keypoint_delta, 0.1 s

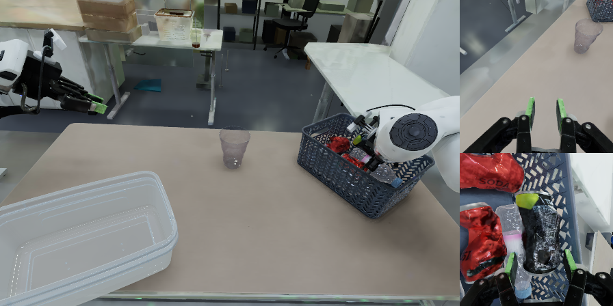R 489 460 610, 42 63 65, 61 -73 32, 67. L -310 333 584, 68 60 43, 54 0 -84, 34. Camera 552, 4 62 78, 100 -6 0

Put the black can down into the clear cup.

R503504503500501500500500500 L500500500498500504502500496
